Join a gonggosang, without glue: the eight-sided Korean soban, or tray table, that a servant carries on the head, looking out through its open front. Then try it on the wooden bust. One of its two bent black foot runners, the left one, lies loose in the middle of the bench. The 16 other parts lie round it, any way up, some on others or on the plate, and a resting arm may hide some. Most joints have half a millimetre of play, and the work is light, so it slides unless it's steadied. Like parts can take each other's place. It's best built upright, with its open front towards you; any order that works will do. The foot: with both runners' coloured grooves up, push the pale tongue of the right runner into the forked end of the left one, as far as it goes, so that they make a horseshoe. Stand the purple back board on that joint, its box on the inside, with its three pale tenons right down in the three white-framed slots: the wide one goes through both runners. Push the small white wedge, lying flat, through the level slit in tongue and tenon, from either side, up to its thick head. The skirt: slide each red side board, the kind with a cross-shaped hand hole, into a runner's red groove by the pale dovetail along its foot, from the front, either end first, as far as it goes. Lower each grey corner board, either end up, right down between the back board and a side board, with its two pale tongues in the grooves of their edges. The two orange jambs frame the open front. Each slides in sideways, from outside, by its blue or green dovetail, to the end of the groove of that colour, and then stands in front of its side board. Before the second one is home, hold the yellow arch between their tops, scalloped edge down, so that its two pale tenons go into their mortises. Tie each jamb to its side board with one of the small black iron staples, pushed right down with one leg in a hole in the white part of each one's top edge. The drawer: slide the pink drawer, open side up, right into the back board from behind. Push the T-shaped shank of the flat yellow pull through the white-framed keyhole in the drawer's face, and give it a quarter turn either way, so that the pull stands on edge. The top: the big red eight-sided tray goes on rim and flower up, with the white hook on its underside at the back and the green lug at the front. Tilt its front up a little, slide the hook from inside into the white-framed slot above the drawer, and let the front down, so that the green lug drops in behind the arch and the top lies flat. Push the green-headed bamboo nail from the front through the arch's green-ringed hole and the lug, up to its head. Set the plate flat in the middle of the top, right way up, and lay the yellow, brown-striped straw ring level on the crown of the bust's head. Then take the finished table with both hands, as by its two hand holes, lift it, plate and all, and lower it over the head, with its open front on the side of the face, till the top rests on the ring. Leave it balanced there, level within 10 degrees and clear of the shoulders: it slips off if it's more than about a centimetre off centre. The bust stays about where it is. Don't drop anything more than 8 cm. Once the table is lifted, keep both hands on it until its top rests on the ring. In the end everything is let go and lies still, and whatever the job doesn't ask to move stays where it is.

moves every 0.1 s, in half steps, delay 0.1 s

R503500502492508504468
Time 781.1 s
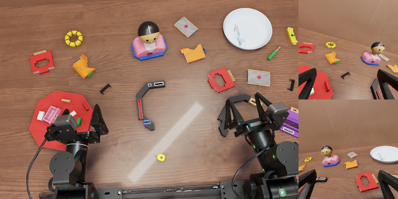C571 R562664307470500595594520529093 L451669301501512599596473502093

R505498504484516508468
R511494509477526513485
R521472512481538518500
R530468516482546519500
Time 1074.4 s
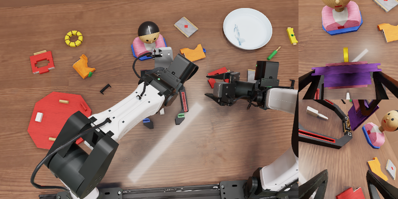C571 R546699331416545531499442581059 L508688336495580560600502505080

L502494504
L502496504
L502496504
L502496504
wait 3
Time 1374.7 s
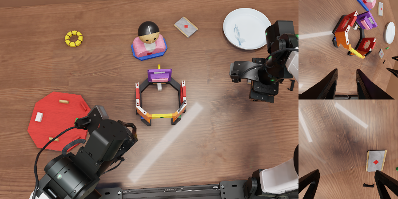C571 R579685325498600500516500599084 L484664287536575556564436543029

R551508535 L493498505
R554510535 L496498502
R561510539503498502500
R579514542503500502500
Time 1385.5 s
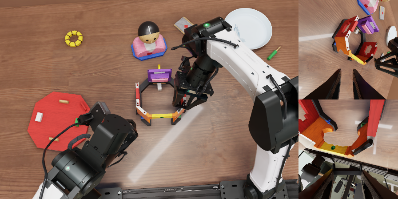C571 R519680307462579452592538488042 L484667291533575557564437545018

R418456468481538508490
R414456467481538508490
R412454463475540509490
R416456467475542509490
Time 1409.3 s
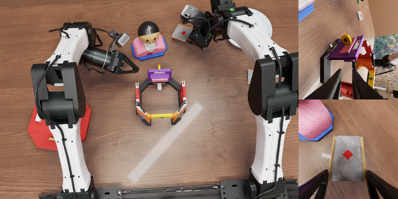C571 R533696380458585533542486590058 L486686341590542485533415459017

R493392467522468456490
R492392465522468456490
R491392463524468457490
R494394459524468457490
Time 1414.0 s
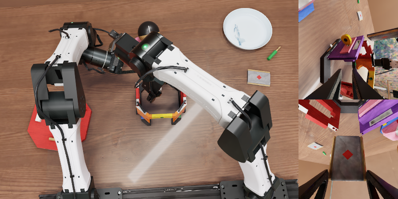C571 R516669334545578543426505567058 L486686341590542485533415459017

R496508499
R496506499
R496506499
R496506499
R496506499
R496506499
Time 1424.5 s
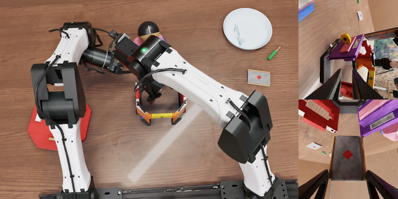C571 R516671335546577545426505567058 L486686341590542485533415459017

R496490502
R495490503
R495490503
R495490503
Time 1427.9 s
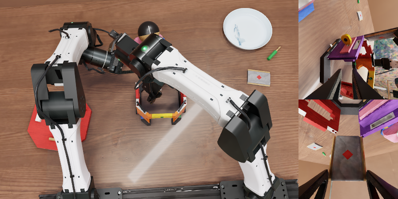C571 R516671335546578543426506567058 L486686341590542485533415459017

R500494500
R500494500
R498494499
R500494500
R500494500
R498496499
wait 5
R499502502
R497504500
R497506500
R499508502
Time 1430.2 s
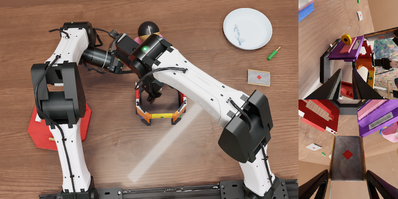C571 R516671335545578544426505567058 L486686341590542485533415459017

hold
R500506500
R500508500
R500512500
R500512500
R500510500
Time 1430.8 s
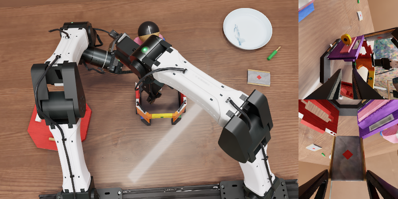C571 R516672335545578544426505567058 L486686341590542485533415459017

R501510498
R500510500
R501510498
R500506500
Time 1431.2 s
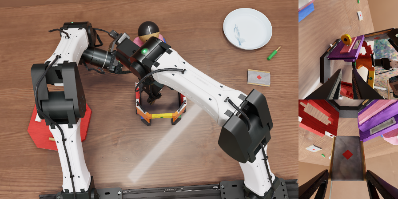C571 R516674335545578544426505567058 L486686341590542485533415459017

hold
hold
hold
R500506500
R500512500
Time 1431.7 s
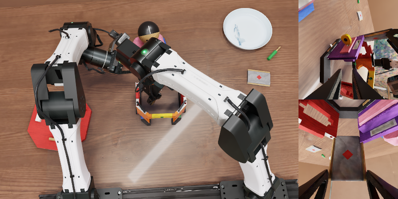C571 R516675335545578544426506567058 L486686341590542485533415459017

R501514498
R501514498
R500514500
R500510500
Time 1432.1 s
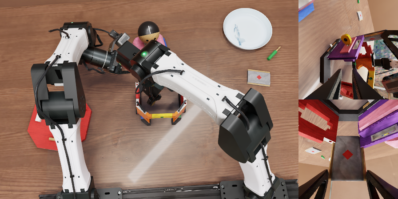C571 R516678335545578544426506567058 L486686341590542485533415459017

R500512500
R501514498
R501514498
R501514498
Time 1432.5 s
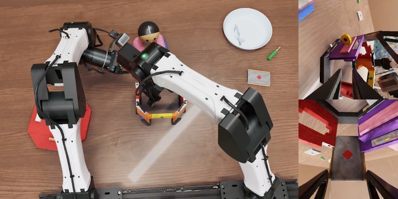C571 R516680335545578544426505567058 L486686341590542485533415459017

R500514500
R500514500
R500514500
R500516500
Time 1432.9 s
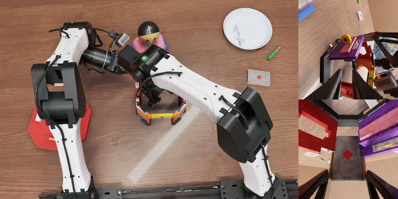C571 R516682335545578544426505567058 L486686341590542485533415459017

R500516500
R500518500
R500522500
R500520500
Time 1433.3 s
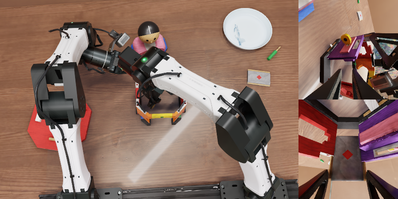C571 R516684335545578544426505567058 L486686341590542485533415459017

R500516500
R500510500
R500510500
R500510500
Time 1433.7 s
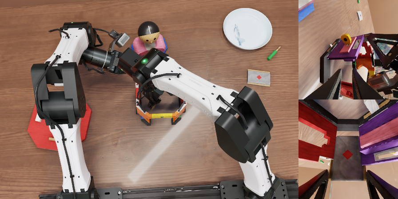C571 R516685335545578544426505567058 L486686341590542485533415459017

R500508500
R500508500
R500508500
R500508500
R500508500
R500508500
R500508500
R500506500
R500506500
R500506500
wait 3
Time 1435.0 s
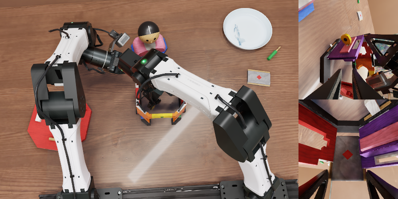C571 R516686335545578544426505567058 L486686341590542485533415459017

hold
R500502500
R501502498500500500509
hold
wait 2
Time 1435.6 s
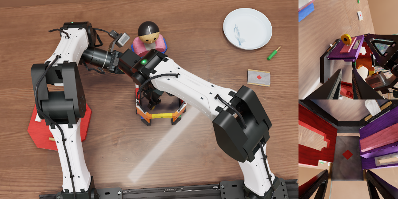C571 R516687335545578544426505567058 L486686341590542485533415459017

hold
R500498500500500500514
R500498500500500500507
hold
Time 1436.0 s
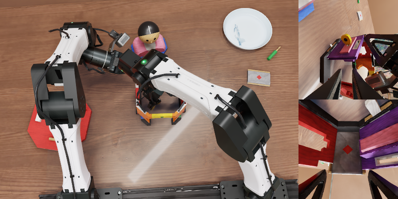C571 R516687335545578544426505567066 L486686341590542485533415459017

hold
hold
hold
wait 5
R493468505505500504500 L500500500500500500528
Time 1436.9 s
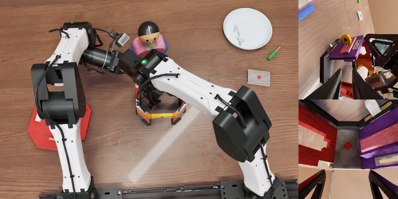C571 R516687335545578544426505567066 L486686341590542485533415459017

R491440508508500509500 L500500500501500498528
R487438513510500510500 L500500500501500498513
R488430511511500512500
R492424507508500509500
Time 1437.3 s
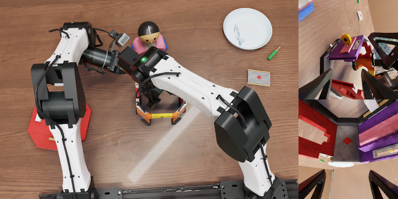C571 R516684335545578544426505567066 L486686341590542485533415459044

R495410506508500509500
R494402508511500512500
R513432500503510518528
R534462496497522526527
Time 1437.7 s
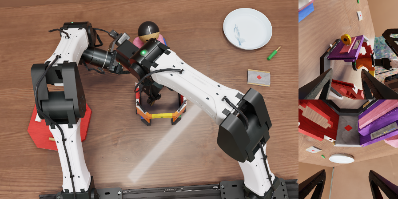C571 R516675335546578543426506567072 L486686341590542485533415459044

R556472501496530537514 L515480491502498507500
R567474505494534546500 L528458484504494514500
R576478501492532545500 L541432487506488518500
R575484498492526542500 L553410494509486520500
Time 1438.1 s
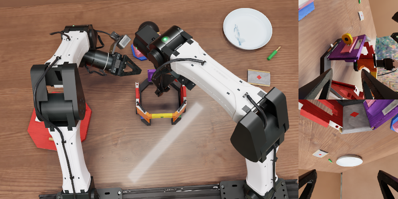C571 R527672337540585535437498577092 L488686340589544488535417457044

R562492493491518534500 L549420496503484518500
R562496493491514531500 L548444495496482518500
R563498494492514532500 L548462497496478518500
R572498496492516532500 L554464500498478519500
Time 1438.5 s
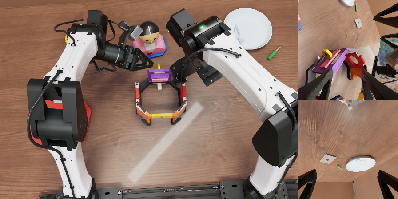C571 R540673339531591526450492586092 L497674340586550497542424450044

R545492495494508526500 L537468496493482515500
R542494495496506525500 L534468499498480516500
R550498499496508528500 L537470504505478517500
R564500497495510529500 L547464505508476519500
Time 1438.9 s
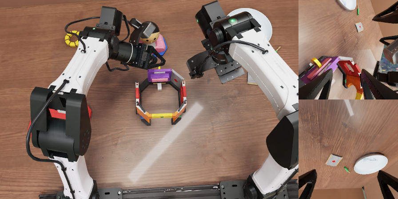C571 R552674340524595520460491591092 L506671340583555503550428452044

R547494499499508524500 L536466500504480514500
R540502498497506523500 L518474506503482512500
R544510499494506526500 L504480514504482511500
R556520501493510528500 L504478521507482511500
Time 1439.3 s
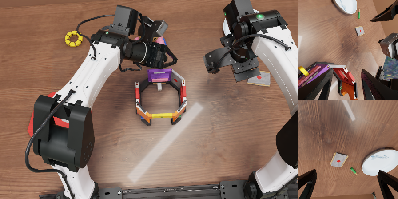C571 R563676341517597515469491595092 L513668340580560509556432453044

R547516502494508523500 L502474520509486507500
R542512508497506526500 L503472512508490506500
R548510517500508528500 L501470511509492505500
R561512526502512530500 L500468510510492503500
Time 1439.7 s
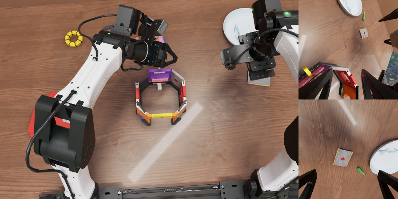C571 R575678342508599512479490597092 L514669342577562512560434455044

R541506525503506525500 L500466510509494502500
R535508523502506527500 L501466508509494502500
R541512522500510528500 L501470508509496502500
R550520517498514532500 L502476507507498501500
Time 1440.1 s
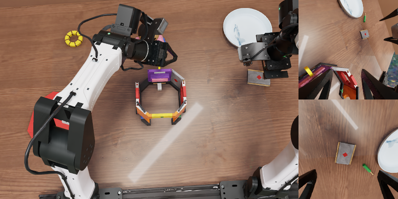C571 R586681343499600509490491599092 L514667342576563514562435456044

R553530517497518533500 L499484507
R546532519500518536500 L499490504
R531526522502514532500 L500496503
R521522522502514532500
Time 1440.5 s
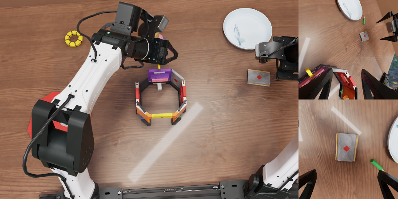C571 R597687344488599505502495600092 L514665343576563516562437454044

R511518522502516530500
R504508521504512524500
R492508514503506515500
R483506512503502510500
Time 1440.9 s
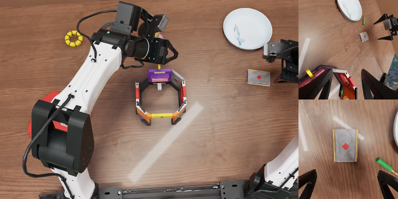C571 R602693344477597503511499599092 L514665343576563517562437454044

R481510508501500508500
R482514503498500509500
R482520501498500509500
R478522498498500509500
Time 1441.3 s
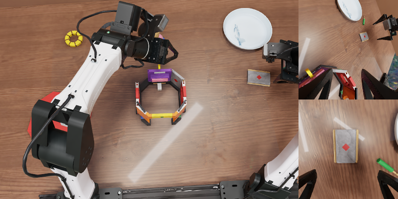C571 R602694344476597503511500599092 L514665343576563517562437454044

R477522497497498508500
R475522496497498508500
R478518498497498508500
R481514498497500508500
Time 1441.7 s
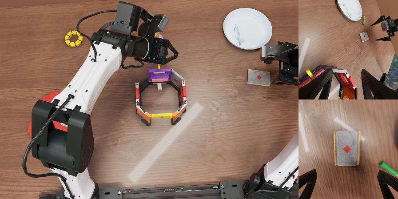C571 R601696344476597502511501599092 L514665343576563517562437454044

R483510499498500506500
R484508500498500506500
R484508500499500507500
R484508500499500507500
R486508499498500506500
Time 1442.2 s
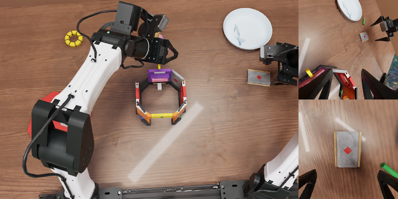C571 R600697344476597501510501599092 L514665343576563517562437454044

R489506501
R493502502
hold
hold
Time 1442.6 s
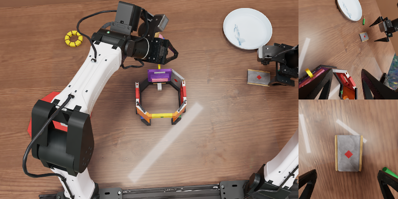C571 R599698344473596500510503599092 L514665343576563517562437454044

hold
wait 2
R493516502
R486532504502500501500
R486532499
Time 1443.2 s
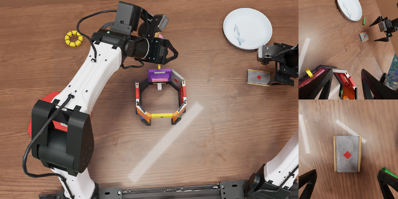C571 R598699345473596502510501599092 L514665343576563517562437454044

R484534495
R488530496
R488528496
R491526495
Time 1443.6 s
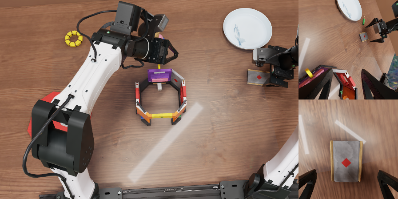C571 R596704345473596502510501599092 L514665343576563517562437454044

R492522497
R492522497
R494518495
R494520495
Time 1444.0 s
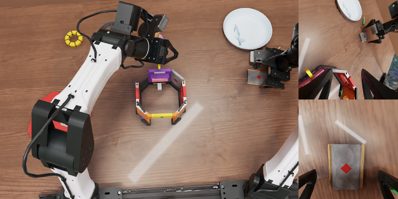C571 R595707345473596501510501599092 L514665343576563517562437454044

R494520495
R495516496
R497510495
R498506496
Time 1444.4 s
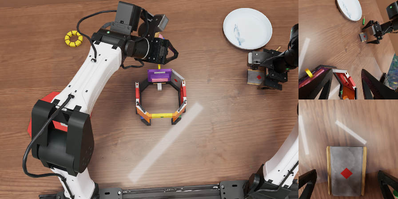C571 R594709345472596501510502599092 L514665343576563517562437454044

R498504496
R498504496
R498504496
R500502497
hold
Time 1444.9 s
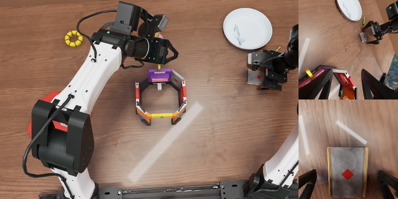C571 R594710344472596501510502599092 L514665343576563517562437454044

R500500500500500500460
R500500500500500500460
R500500500500500500460
R500500500500500500460
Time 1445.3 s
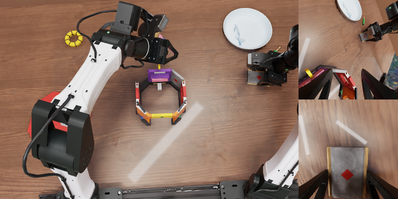C571 R594710344472596501510502599058 L514665343576563517562437454044

R500500500500500500460
R500500500500500500460
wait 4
R503472510504500498490 L516520505498500499506
R507444521510500497490 L531540509497500498506
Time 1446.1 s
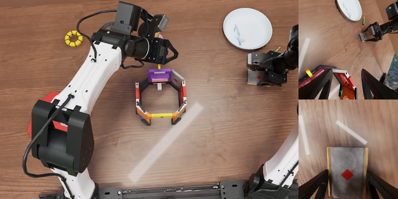C571 R594710344472596500510502599058 L514665343576563517562437454046

R509438525511500496490 L534546509
R511422532515500494490 L527546498490500503500
R510412526515500494490 L518534497493498505500
R494420518519500505490 L511524499
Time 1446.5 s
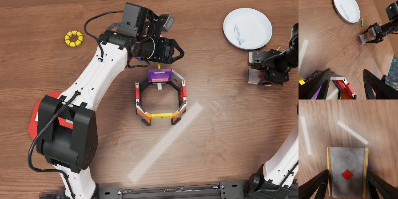C571 R594707344471596498510505599058 L518666344578561517561436453050

R480430512524502514490 L506524502
R453430508528504522490 L500524503
R432434502528504530490 L500524503
R437438506524504527490 L500522503
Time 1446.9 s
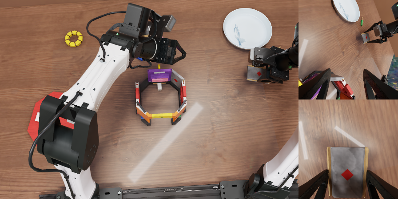C571 R590701344465593506511498599058 L519666344577561517561436453050

R425438507524502527490 L500524503
R418440507524504527490 L500524500
R415440504522504527490 L500524497
R412438504520504529490 L498520496
